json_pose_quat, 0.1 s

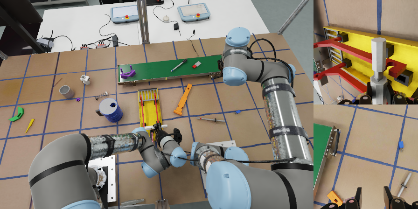R 406 -413 304, 7 -24 -97, -97 -26 -1, 35. L 239 -14 95, 68 25 -69, -71 0 -70, 23. Camera -36 -11 1019, 42 -3 -91, -11 -99 -2
{"right": {"position": [0.406, -0.413, 0.304], "rotation": [0.074, 0.786, -0.605, 0.102], "gripper": 0.035}, "left": {"position": [0.239, -0.014, 0.095], "rotation": [0.349, -0.682, 0.616, -0.185], "gripper": 0.023}}

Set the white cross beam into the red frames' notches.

{"right": {"gripper": 0.034}, "left": {"position": [0.239, -0.013, 0.092], "gripper": 0.000}}
